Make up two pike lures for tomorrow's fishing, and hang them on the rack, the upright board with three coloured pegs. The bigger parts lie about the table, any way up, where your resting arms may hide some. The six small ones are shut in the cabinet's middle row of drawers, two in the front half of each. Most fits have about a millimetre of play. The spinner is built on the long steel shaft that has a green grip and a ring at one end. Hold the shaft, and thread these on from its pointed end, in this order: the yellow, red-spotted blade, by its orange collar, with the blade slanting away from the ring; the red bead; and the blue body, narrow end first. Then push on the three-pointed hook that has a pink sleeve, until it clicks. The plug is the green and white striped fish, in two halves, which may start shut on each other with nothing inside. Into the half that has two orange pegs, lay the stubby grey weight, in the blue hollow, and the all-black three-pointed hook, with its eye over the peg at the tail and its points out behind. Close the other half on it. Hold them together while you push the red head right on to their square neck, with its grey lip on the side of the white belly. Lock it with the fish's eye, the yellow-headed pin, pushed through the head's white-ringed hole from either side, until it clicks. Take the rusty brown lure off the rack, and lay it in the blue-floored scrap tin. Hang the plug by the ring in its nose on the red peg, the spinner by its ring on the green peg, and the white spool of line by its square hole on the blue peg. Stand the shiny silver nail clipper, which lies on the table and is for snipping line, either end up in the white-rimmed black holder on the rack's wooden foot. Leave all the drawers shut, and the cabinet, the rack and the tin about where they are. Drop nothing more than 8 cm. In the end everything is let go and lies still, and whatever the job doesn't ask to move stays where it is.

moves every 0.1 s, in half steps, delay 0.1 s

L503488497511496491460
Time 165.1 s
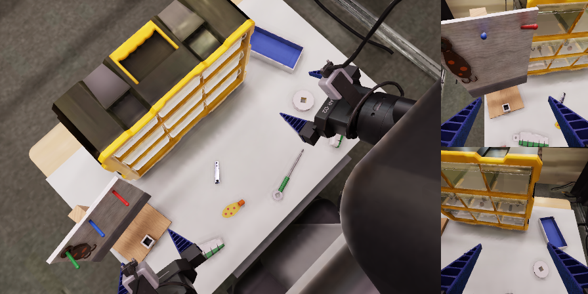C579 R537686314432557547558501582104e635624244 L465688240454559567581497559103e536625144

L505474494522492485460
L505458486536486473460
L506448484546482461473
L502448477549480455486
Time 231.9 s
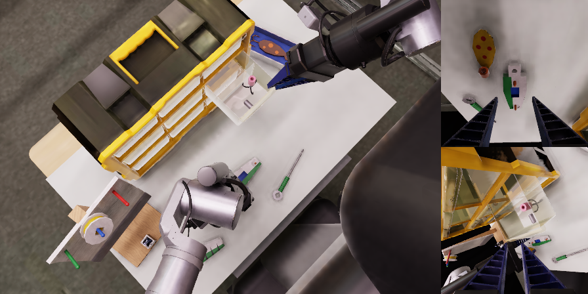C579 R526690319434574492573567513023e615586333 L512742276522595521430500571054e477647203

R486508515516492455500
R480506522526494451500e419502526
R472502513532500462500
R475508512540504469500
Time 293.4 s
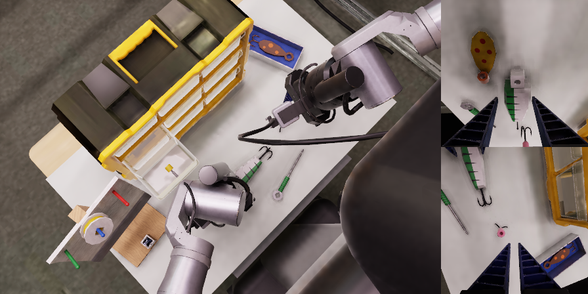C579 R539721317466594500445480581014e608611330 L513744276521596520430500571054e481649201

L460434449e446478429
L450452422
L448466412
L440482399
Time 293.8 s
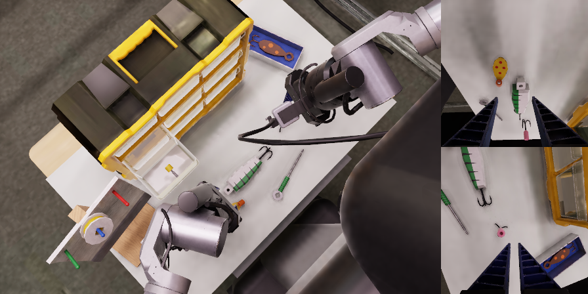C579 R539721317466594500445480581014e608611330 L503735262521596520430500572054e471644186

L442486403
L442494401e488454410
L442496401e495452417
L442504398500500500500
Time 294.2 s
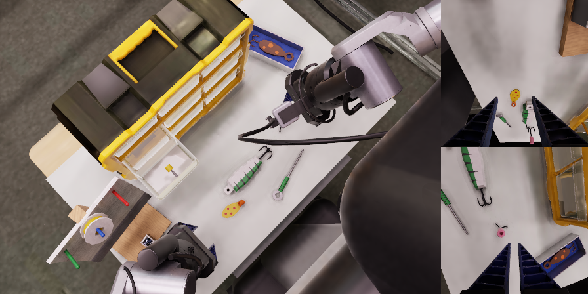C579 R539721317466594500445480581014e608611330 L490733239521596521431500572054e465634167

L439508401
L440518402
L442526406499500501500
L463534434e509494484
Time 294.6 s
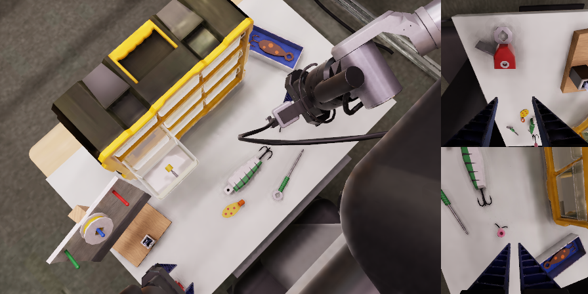C579 R539721317466594500445480581014e608611330 L478736218521595521431500573054e463624156

L478538461499502501500e515514495
L494520492
L493504502
L499498507
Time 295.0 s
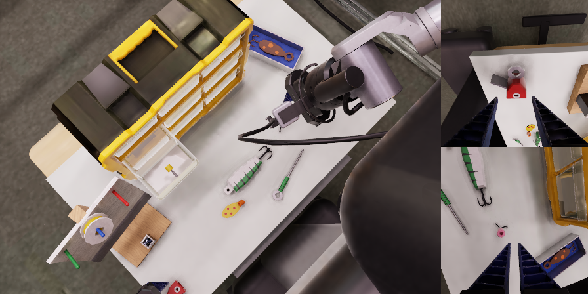C579 R539721317466594500445480581014e608611330 L474742210521596519432500574054e465623154

L499498507
L499498507
L499498507
L499498507
L499498507
L499498507
L499500504
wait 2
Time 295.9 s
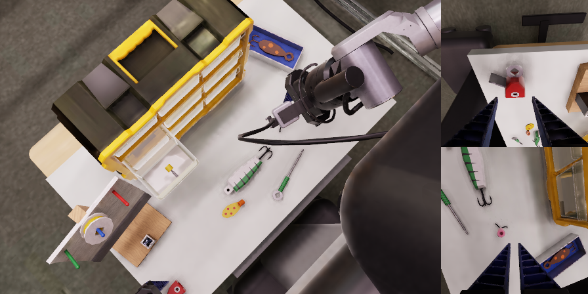C579 R539721317466594500445480581014e608611330 L474742211521596520432500573054e465624154

hold
L502512504
L506520505
L507522504
L504516501
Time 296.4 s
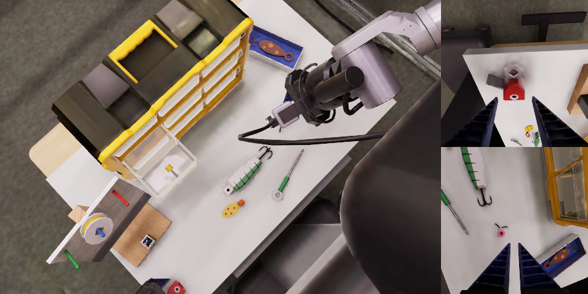C579 R539721317466594500445480581014e608611330 L475744212521596520432500573054e465626155

L501512501
L503512500
L504512501
L504512501
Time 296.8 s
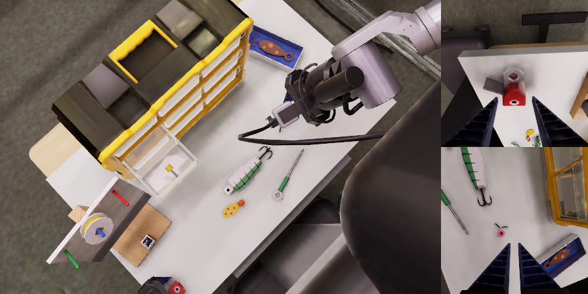C579 R539721317466594500445480581014e608611330 L476747212521596520432500573054e466628157

L501512501
L501510501
L501506499
hold
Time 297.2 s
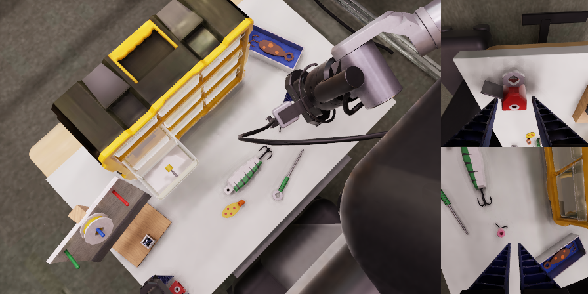C579 R539721317466594500445480581014e608611330 L476749213521596520432500573054e467629158

hold
hold
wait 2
L500500500500500500460
L500500500500500500460
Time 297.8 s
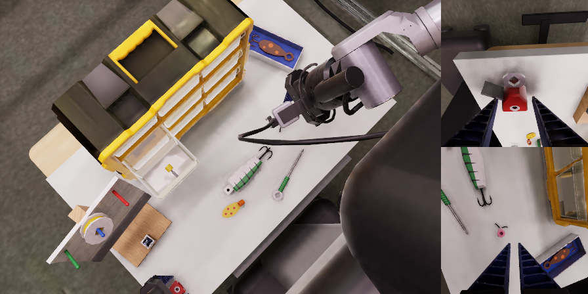C579 R539721317466594500445480581014e608611330 L476749213521596520432500573047e467630158

L500500500500500500460
L500500500500500500466
L500500500500500500466
L500500500500500500466
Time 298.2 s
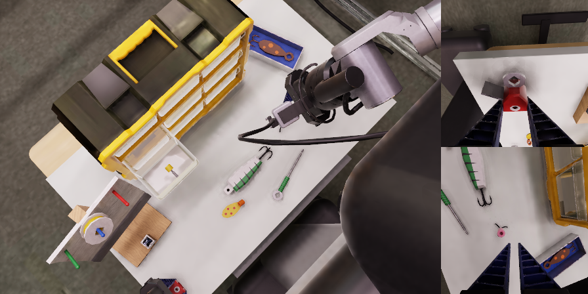C579 R539721317466594500445480581014e609611330 L476749213521596520432500573035e467629158

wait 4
R515500481498504509540 L500490500
R528502463496506516540 L500478500
R532514429487504526532 L500472500
R519522409482502538513 L501472501
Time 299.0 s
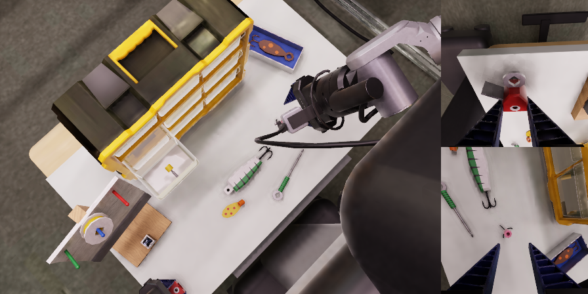C579 R541721311457590499449476583051e614613326 L476746213521596520432500573035e466628157

R492542408476496535505 L501484501
R454556414472490534500 L501494501
R424558438471482525500
R420564448470476515500
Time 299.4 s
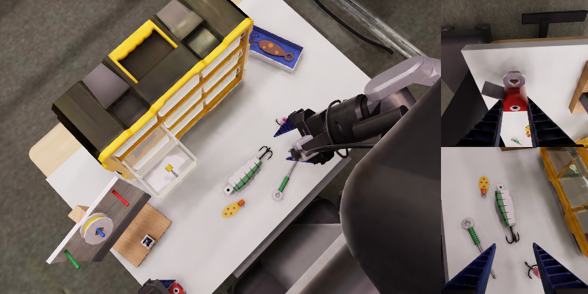C579 R534730291435573479450480584060e618623316 L476744213521596520432500573035e466626155

R416556467471470508500
R432556470470468500500
R456542489481474497500
R479530497490480493500
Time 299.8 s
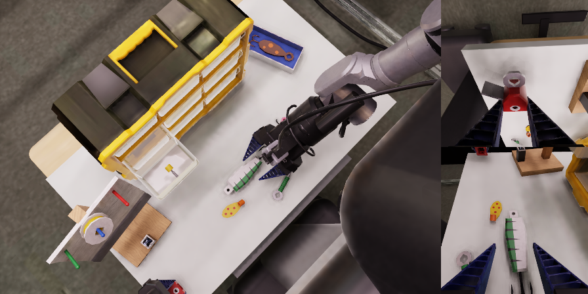C579 R518740281438561450435496576060e592633319 L476744213521596520432500573035e466626155

R494516503496490496500
R497506506
R503504503
hold
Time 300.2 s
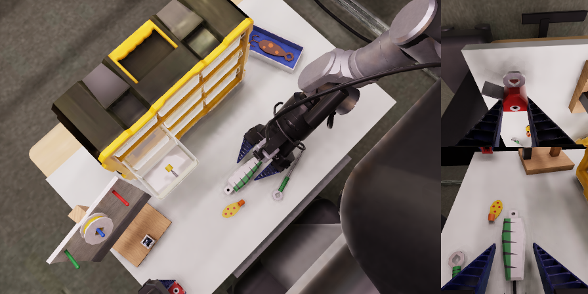C579 R516743281443560444430500571060e583635317 L476744213521596520432500573035e466626155

hold
hold
R494508495
R490516488
R490516488
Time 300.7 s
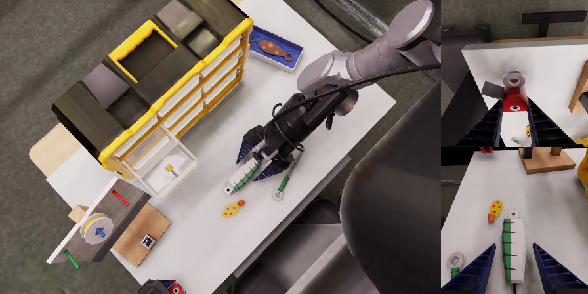C579 R516744280443560444430500571060e582636316 L476744213521596520432500573035e466626155

R494510495
R493508496
R493508496
R494508495
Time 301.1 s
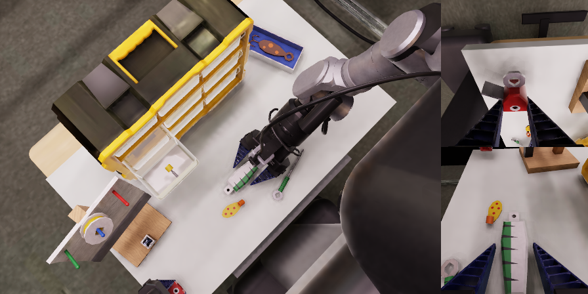C579 R514746278443560444430500571060e580639313 L476744213521596520432500573035e466626155

R496508496
R494508495
R493506496
R496504499
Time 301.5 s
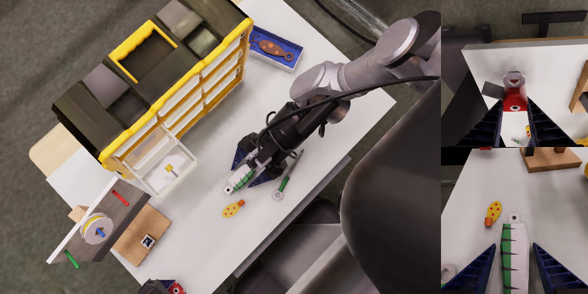C579 R513748277443560444430500571060e578640311 L476744213521596520432500573035e466626155

hold
hold
hold
hold
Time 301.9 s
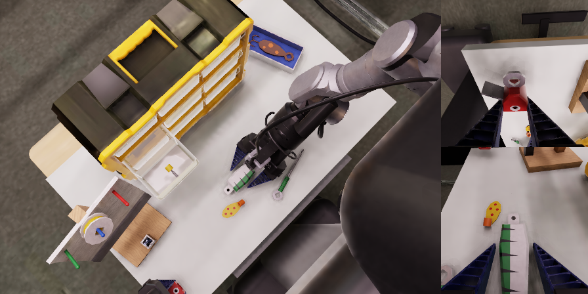C579 R512748277443560444430500571060e578640310 L476744213521596520432500573035e466626155

R500500500500498500460
R500500500500498500460
R500500500500500500460
R500500500500500500460
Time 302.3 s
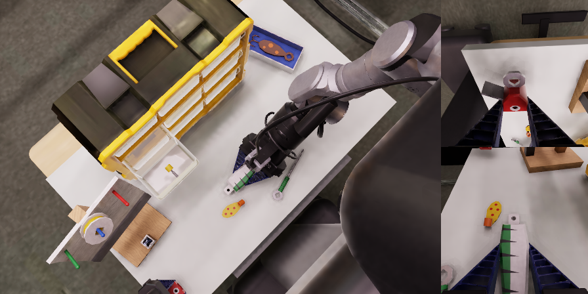C579 R512748277444560444429500571042e577641310 L476744213521596520432500573035e466626155

R500500500500500500460
R500500500500500500460
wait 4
R500478500 L499488501509504505490
R501458501 L499476504519508509490
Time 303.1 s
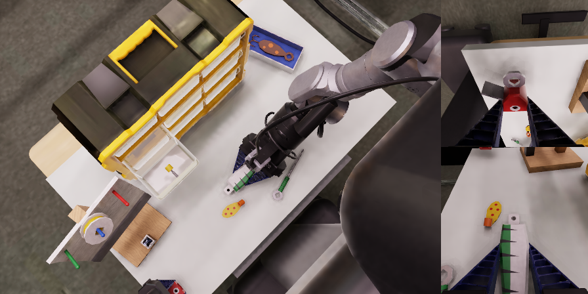C579 R513748277444561444430500571042e578640311 L476743213520596521433498574035e466625154

R508438480477508495490 L503456511530514514490
R518432457453516489490 L507438520538518521490
R519418450443518486490 L511424532544520524490
R515406451440520483490 L515416543546520523490
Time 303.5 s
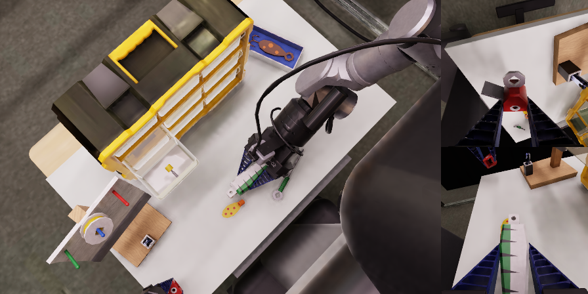C579 R515735272442550436437521574042e583635318 L476733217511590542444471577035e467617146

R503394446438520484490 L515410549548520525490
R499392445441518484490 L516408553548522525490
R493388445441516484490 L520408559546522526490
R491388448438518484490 L523412561545520525490
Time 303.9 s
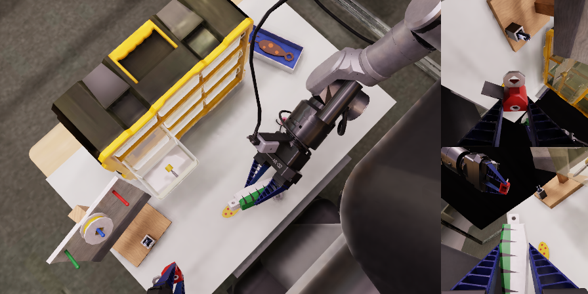C579 R516713262437528428453560564042e588631321 L478713228504571570465435568035e469610141

R488396454437516483490e525504493 L524414563546520523490
R490406458437516483490 L524418563548522525490
R486426471440516486490 L525428558548522525490
R492446476441512484490 L526436554546520526490
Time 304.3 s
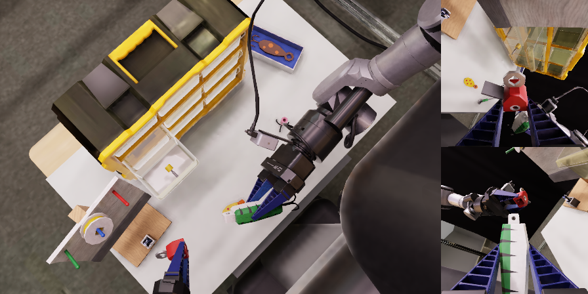C579 R513693253429502429469589534042e592632320 L483695241506543590489411544035e470611141

R495472487457508488490 L528450547546520526490
R500490494470506491490 L529458540546522526490
R500498500484504494490 L530476527542520525490
L529488519541518524490
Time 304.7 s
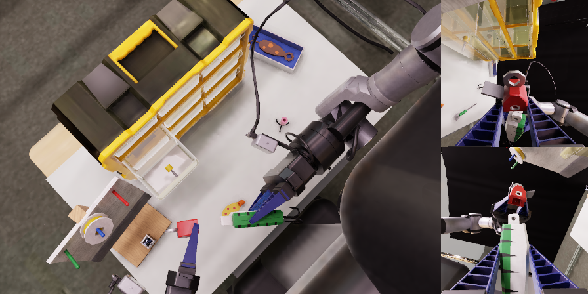C579 R512687250425488435478597508042e592637316 L490684250516511598513401510035e471620146

L532504510525512514490
L533512506510504507490
L523506502
L507504498
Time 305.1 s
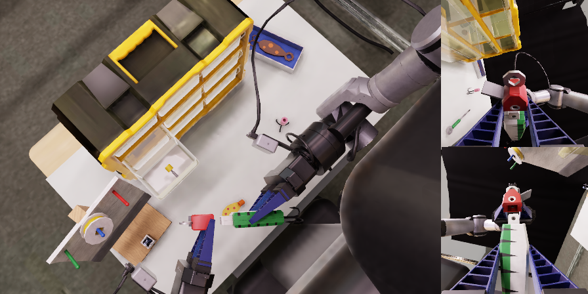C579 R513687250425488435479598507042e592637315 L496683253523497597522403492035e473628151

hold
hold
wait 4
L507502501499500499490
L513504504
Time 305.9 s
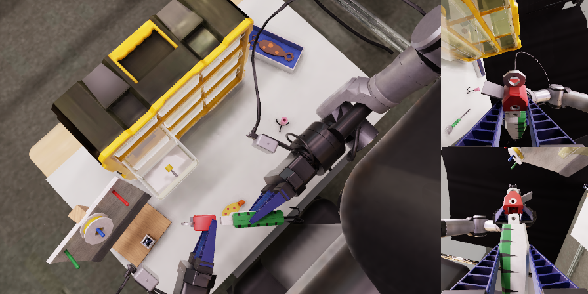C579 R512687250425488435479598507042e592637315 L497684252523497597522403492035e474629151

L511502502500500497490
L509500502
L509502502
L510502501
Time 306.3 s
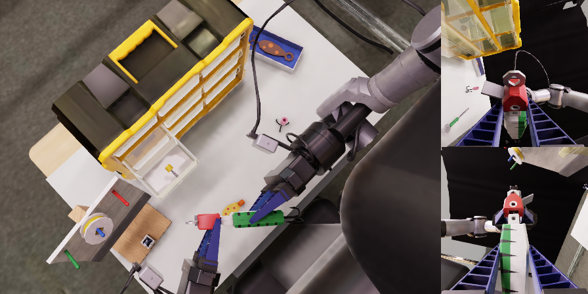C579 R512687250425488435479598507042e592637315 L499684253522497597521402492035e475630151

L510502498
L510502501
L510500501
L507500501
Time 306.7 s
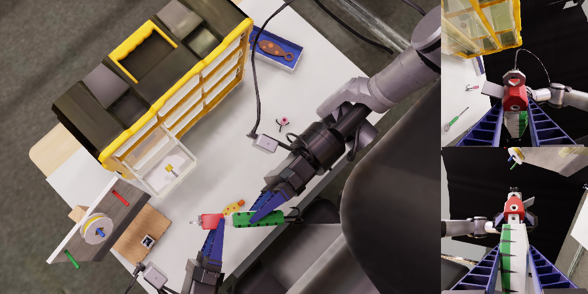C579 R512687250425488435479598507042e592637315 L501685253522498597521402493035e476630151

hold
hold
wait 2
L506500500
L511502500497500500490
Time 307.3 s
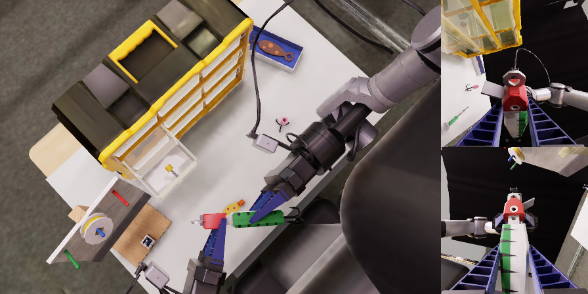C579 R512687250425488435479598507042e592637315 L501685253522498597521402493035e476630151

L513502501
L511500500
L506500500
L507502501
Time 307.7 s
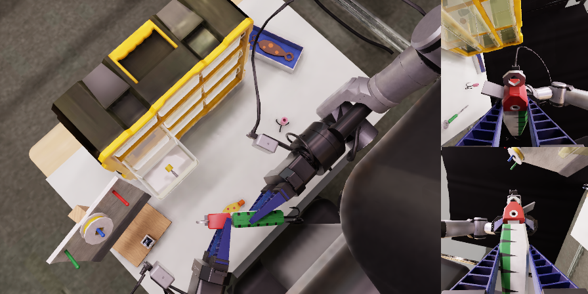C579 R512687250425488435479598507042e592637315 L504685253522499597521402494035e477630150

L510502501
L508502500
hold
hold
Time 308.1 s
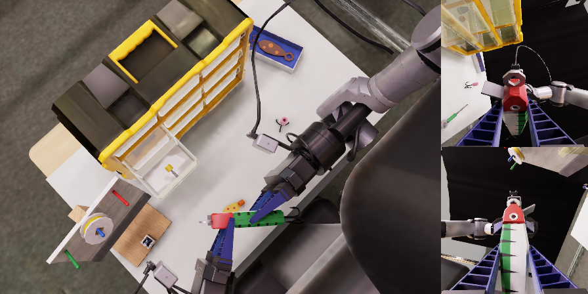C579 R513687250425488435479598507042e592637315 L505685253522499597521402494035e478631150

hold
hold
L500500500500500500514
L500500500500500500509
L500500500500500500507
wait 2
